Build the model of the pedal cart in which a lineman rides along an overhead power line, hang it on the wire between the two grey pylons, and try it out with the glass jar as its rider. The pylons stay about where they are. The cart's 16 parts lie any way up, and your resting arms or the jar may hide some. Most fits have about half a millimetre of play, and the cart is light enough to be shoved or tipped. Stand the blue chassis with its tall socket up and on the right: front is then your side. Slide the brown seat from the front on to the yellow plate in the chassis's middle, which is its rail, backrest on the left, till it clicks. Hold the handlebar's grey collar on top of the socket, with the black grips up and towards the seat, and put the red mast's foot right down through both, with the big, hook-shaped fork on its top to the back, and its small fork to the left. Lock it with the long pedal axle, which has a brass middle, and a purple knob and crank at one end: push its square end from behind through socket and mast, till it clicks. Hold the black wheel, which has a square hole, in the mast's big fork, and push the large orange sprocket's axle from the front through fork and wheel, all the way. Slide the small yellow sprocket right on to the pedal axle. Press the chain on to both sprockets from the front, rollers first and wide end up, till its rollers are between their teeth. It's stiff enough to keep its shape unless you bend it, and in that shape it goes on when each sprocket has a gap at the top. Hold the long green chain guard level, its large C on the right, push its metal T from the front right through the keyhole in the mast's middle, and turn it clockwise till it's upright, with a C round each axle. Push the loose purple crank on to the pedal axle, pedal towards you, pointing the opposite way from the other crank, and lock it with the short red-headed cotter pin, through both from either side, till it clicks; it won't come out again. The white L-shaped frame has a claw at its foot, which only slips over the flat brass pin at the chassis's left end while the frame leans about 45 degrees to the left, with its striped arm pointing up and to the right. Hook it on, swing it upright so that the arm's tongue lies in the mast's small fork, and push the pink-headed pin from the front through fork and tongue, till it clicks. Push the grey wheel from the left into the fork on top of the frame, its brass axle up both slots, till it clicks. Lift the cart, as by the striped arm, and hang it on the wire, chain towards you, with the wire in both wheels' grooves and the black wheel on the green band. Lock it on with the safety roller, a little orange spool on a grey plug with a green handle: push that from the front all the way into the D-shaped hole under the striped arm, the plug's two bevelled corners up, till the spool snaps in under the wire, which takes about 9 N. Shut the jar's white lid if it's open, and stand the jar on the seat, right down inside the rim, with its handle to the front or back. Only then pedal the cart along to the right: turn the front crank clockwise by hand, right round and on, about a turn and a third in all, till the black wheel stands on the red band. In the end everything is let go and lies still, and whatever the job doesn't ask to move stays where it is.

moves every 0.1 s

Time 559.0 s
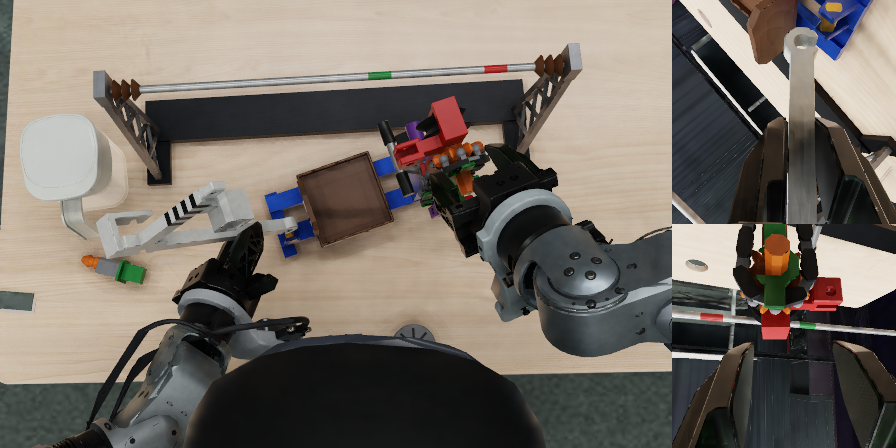C579 R524645293471570565407497462042e574625245 L479686286523554581432569473014e438638224

R508501505501504499500 L503497499
R507501505500504499500 L503497500
R507501505500504499500 L502498500
R507501504500504499500 L502498500
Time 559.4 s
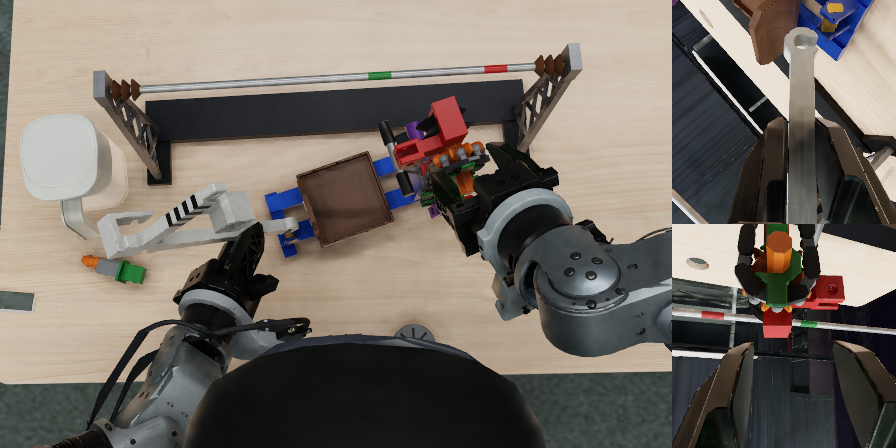C579 R524645293472570566407498462042e574625245 L479686286523554581432569474014e438638224

R507502504500504499500 L502498500
R507502504500504499500 L502498500
R507501504500504499500 L502498500
R506502504500504499500 L502498500
R506502504500504499500 L501498500
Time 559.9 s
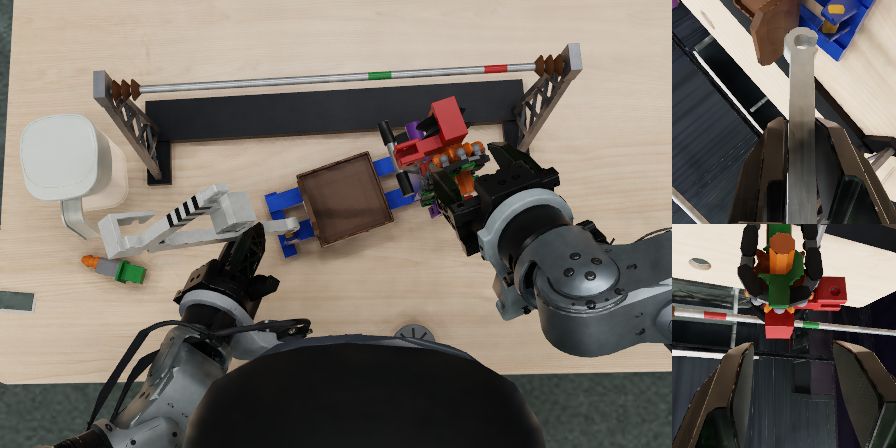C579 R524645293472570566407498463042e574625245 L479686286524553581432569475014e438638224

R506501504500504500500
R506501504500503500500
R506500504500503500500
R507500505500504499500
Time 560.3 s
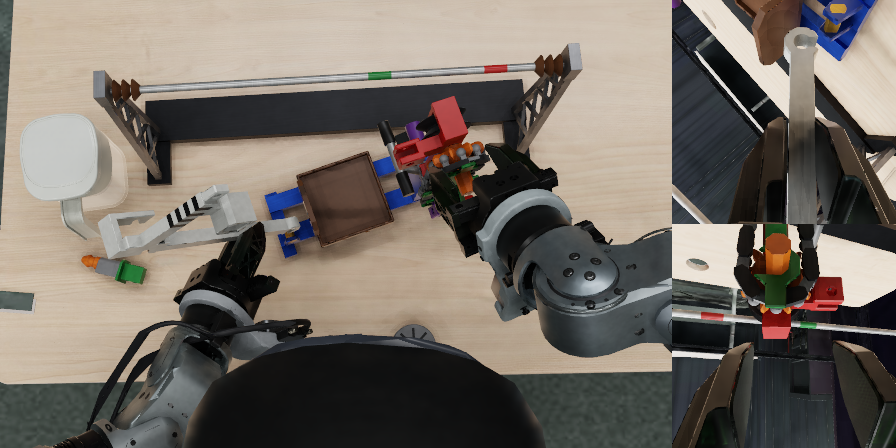C579 R524645293472570566407498462042e574625245 L479686286524553581432569475014e438638225

R508501504500504499500
R507501504500504499500
R507501504500504499500
R507501504500504499500
